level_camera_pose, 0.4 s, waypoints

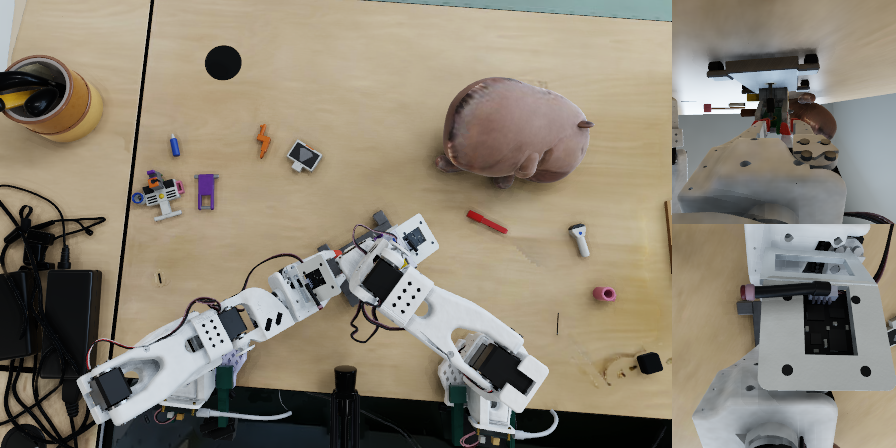R 27 599 20, -7 99 8, -51 -11 85, 21. L 1 607 22, 80 41 44, -46 -5 89, 19. Camera 669, 0 99 12, 100 0 0
R507650255493599508449489585021 L500652255580541544454495589019

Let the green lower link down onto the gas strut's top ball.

R507650255493599509449489585019 L500652256580541544454495589019
